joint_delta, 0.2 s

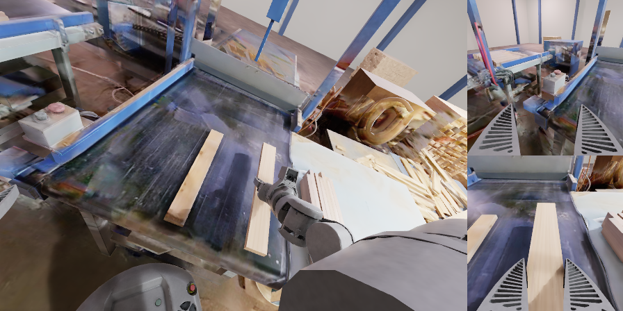R joints -97 2 27 -155 43 -56 -36, 340 -459 80, 63 -43 -65, -57 -82 0, 71. L joints 128 -3 -8 -164 -5 17 -7, 350 253 194, 93 -2 -38, -2 -100 0, 119. Base. Head -29 51. Camera 68 -4 613, 54 -48 -69, -35 -87 33

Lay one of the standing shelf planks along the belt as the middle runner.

R530499440515471499463460 B500500500 E500499
